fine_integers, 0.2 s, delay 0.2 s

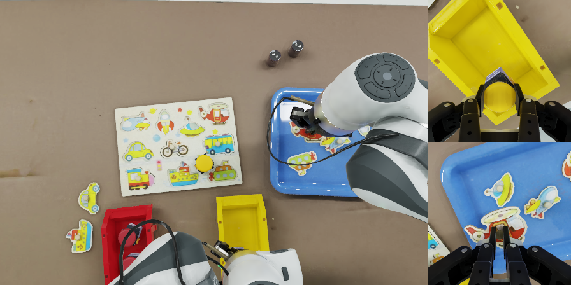R 561 -233 105, -1 0 -100, -31 -95 0, 12. L 277 -71 91, -1 0 -100, -56 -83 1, 40. Camera 423 -11 867, 14 0 -99, 0 -100 1
56072,-23261,10512,31000,-4893,-81,1212,27692,-7097,9105,29980,-9246,-187,3995

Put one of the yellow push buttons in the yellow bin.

56080,-23269,10526,30989,-4899,-68,0,28145,-8217,8463,29959,-9316,5,12
